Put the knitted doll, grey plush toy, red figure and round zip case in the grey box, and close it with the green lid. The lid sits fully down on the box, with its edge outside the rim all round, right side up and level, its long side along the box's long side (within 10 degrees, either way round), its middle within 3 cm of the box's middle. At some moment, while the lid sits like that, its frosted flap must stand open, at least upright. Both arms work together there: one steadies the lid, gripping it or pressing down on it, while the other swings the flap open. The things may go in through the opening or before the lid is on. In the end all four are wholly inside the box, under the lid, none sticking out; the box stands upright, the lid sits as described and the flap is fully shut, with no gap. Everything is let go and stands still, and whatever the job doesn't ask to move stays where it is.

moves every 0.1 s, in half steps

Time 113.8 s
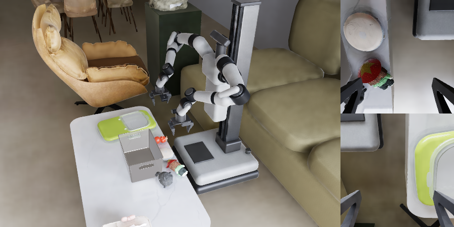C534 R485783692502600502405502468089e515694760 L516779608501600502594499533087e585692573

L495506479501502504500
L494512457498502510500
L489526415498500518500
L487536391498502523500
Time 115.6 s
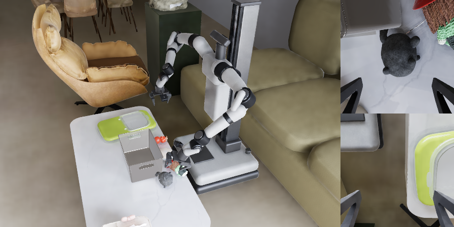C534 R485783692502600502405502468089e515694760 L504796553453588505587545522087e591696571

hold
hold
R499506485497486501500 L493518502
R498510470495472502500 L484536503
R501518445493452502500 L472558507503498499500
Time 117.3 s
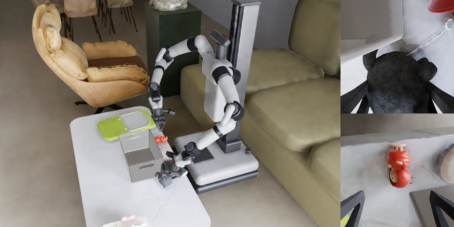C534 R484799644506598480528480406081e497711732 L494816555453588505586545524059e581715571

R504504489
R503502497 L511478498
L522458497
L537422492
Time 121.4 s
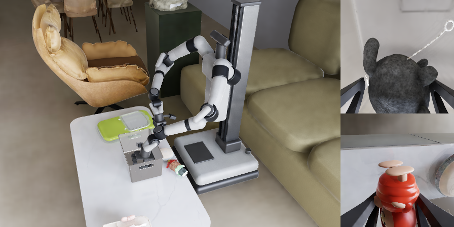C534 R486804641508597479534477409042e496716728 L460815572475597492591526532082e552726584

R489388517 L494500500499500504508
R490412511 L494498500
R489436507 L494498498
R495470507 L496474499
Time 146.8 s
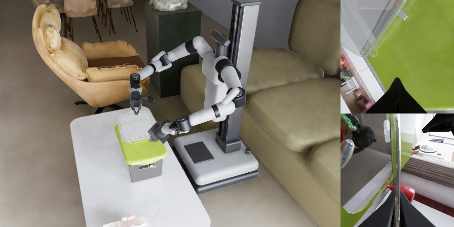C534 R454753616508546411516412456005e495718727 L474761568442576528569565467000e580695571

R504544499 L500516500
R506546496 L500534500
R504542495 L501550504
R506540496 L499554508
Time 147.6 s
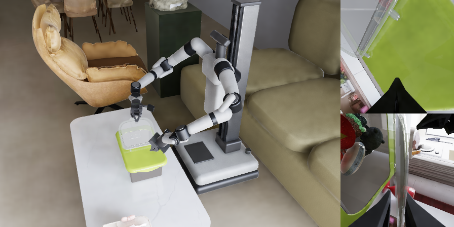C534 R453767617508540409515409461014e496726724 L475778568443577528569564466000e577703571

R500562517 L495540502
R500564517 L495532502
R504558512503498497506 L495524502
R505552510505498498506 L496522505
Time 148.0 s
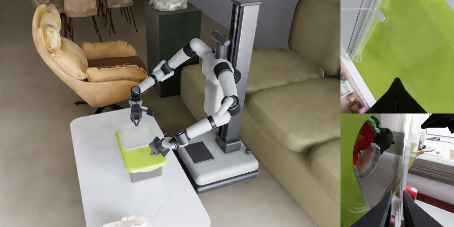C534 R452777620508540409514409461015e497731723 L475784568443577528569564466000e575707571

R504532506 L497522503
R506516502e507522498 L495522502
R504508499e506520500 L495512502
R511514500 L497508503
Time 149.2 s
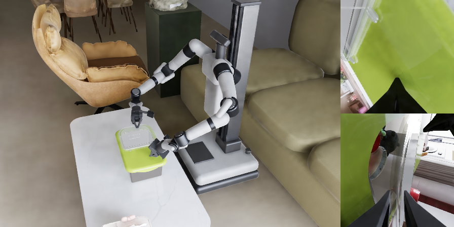C534 R453780621509541409513409461017e498733722 L473786568442576528569565467000e574709571

L501504503
L501504503
L504504501
L504504501
R500478494503502503500 L504506501
R504456489507504505500 L504508501
R505430481510506508500 L502508501
R502416477511508510500 L504508501
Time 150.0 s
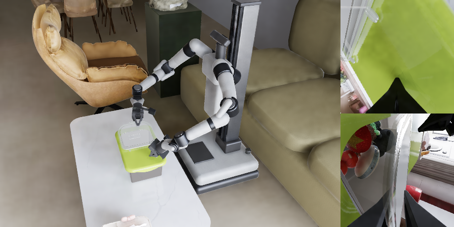C534 R454772617505546412515412455017e498730726 L473786568441576528568565467000e574709571

R505412470514508514506 L503506503
R508420467517508513506 L504506501
R511426459520508514506 L504506501
R513428452522506516500 L504506501
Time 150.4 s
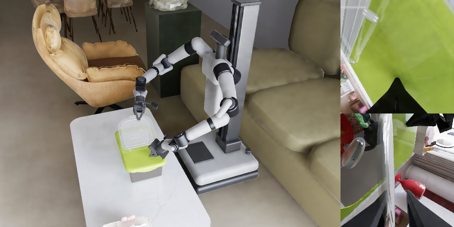C534 R457758610495559419519421441024e495721727 L473786568441576528568565467000e574709571

R517432442525506518500 L504506501
R522432429527504519500 L504506501
R530438419527502519500 L503506503
R530446417527504519500 L503506503
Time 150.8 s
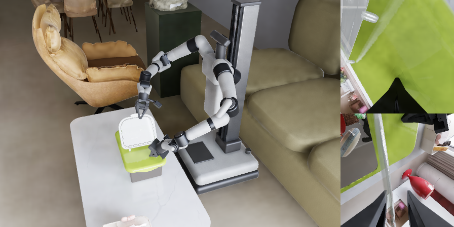C534 R461747598484573434525438425024e493713715 L473786568441576528568565467000e574709571

R530460417529504519500 L504506501
R531468415528502521500 L504506501
R535478411528502521500 L504506501
R535484411530502522500 L502506501
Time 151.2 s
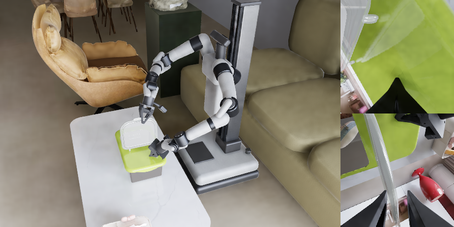C534 R466744582471583453529460413024e494705696 L473786568441576528568565467000e574709571

R530490424525500518500 L504506501
R530492434518498515500 L504506501
R518496464510498508500 L504506501
R509496486 L504506501
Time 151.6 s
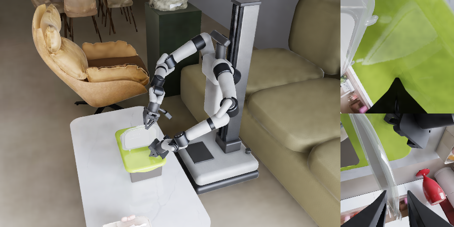C534 R471743572465586462532472409025e499701681 L473786568441576528568565467000e574709571

L504506501
R495500502 L504506501
R495500502 L504506501
R495500502 L504506501
R495498502 L504506501
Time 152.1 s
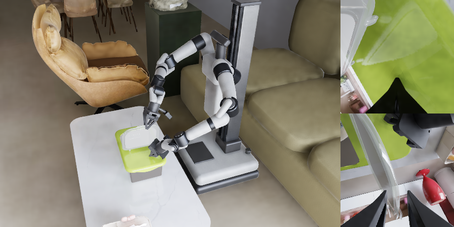C534 R471743572465586462532473409025e499701681 L473786568441576528568565467000e574709571

R496500501 L504506501
L504506501
L504506501
L504506501
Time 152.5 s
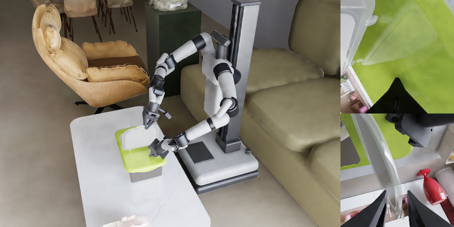C534 R470743572465586463531473409025e499700682 L473786568441576528568565467000e574709571

L504506501
L504506501
R494500521498500499506 L504506501
R486502544497500497506 L504506501
R470508570496502494510 L504506501
R461514584496502494507 L504506501
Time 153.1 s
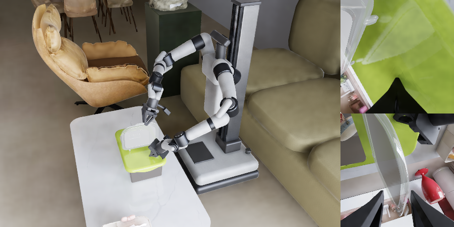C534 R468742580467585459533470411034e496701690 L473786568441576528568565467000e574709571

R458524591495502492513 L504506501
R461528590493502491510 L504506501
R466530586491500488517 L504506501
R469532580491500488512 L504506501
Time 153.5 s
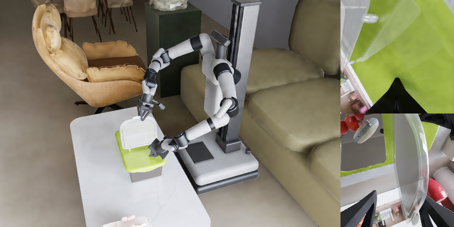C534 R461746596472584454532463413053e492703707 L473786568441576528568565467000e574709571

R471532573493500491516 L504506501
R477534564495500492510 L504506501
R479538563493500491517 L504506501
R478544566493500491512 L504506501
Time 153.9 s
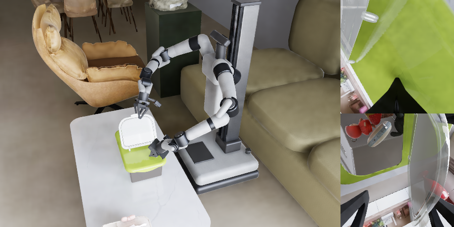C534 R457752609477583450530457415073e492706719 L473786568441576528568565467000e574709571

R477548562495500492513 L504506501
R481546553496500494507 L504506501
R482550549496498494510e507508532 L504506501
R482562555496498494507e508512531 L504506501
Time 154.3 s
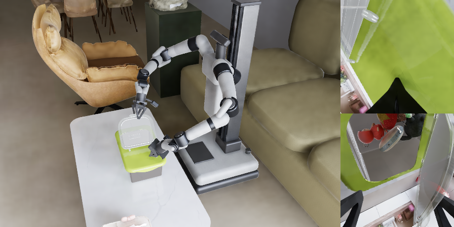C534 R453761618482582445530452418086e494709726 L473786568441576528568565467000e574709571

R480576554496500492500 L504506501
R483584551499500491500 L504506501
R487582540499498491500 L504506501
R491574531499498491500 L504506501
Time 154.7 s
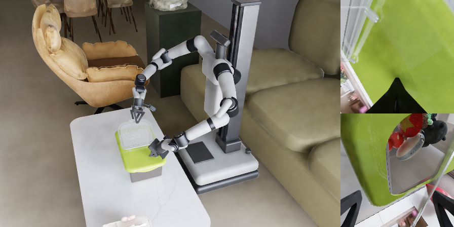C534 R450776628486582445529450418088e495713729 L473786568441576528568565467000e574709571

R494568521501498492500 L504506501
R498562510501496492500 L504506501
R503548499 L504506501
R505538498 L504506501
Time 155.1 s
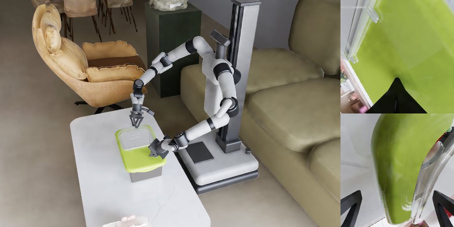C534 R448787631490583445528450418088e495718727 L473786568441576528568565467000e574709571

R506530496 L504506501
R503530497 L504506501
R501520496 L504506501
R503512497 L504506501
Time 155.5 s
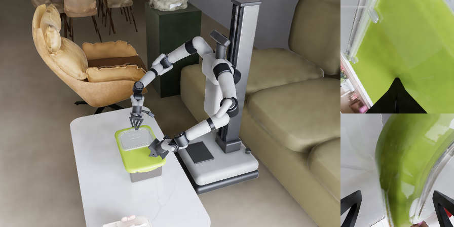C534 R448790631490582444528449419088e495720726 L473786568441576528568565467000e574709571

R506512500 L504506501
R506512500 L504506501
R507510498 L503506503
R506510500 L504506501
R506510500 L506506502
R507510498 L506506502
R506510500 L503506503
R506510500 L504506501
R506510500 L505506504
R506510500 L504506501
R506510500 L503506503
R506492500 L506488502
R506474500 L505470504
R509450505 L512448502501502498516
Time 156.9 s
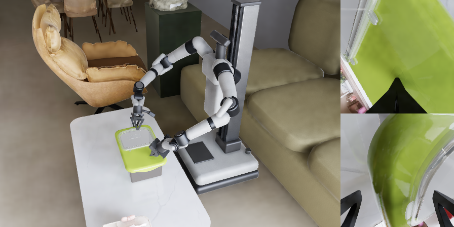C534 R450788630492583445528449419088e495719727 L475786569443577529570564468000e576707571

R502430513 L512424491499500502516
R501414532 L525400479498500506540
R509408546 L539390474496500505540
R508424543 L541408477497500503540
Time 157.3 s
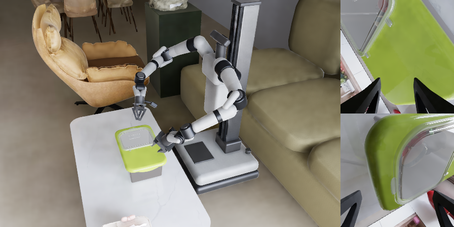C534 R453773635492583444528448419088e496711734 L482773567443577529569564468046e583697571

R502442535 L528424481497498503540
R501470520 L512452491499500504537
R497486508 L501470498499502504522
R497494503 L494478498499500504509
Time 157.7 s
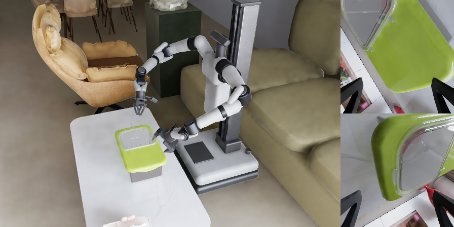C534 R454768638492583445528449419088e497706738 L485767566442577528570564467085e586692571

R497494501 L492476499
R497494501 L492478499
R497492501 L493478495
R497494501 L492480497
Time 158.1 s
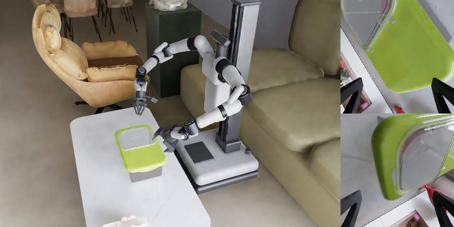C534 R454768638491583445528449419088e497706739 L485767566442577528569564467085e587692571

R497496501 L494484498
L496490501
hold
hold
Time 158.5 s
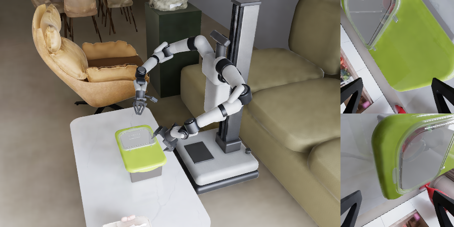C534 R454768639491583445528449419088e498706739 L485765566442576528569565467085e587691571

hold
hold
hold
hold
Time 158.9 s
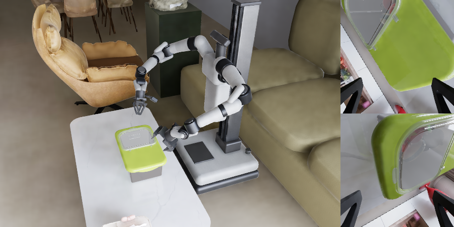C534 R454768639491583445528449419088e498706739 L485765566441576528569565467086e587691571

hold
hold
hold
hold
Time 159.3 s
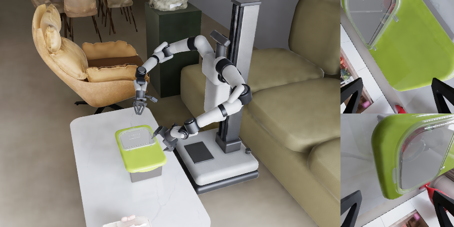C534 R454768639491583445528449419088e498706739 L485765566441576528569565467086e587691571

hold
hold
hold
hold
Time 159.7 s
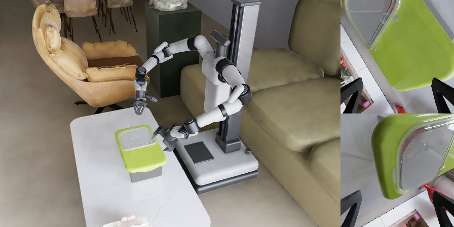C534 R454768639491583445528449419088e498706739 L485765566441576528569565467086e587691571

done
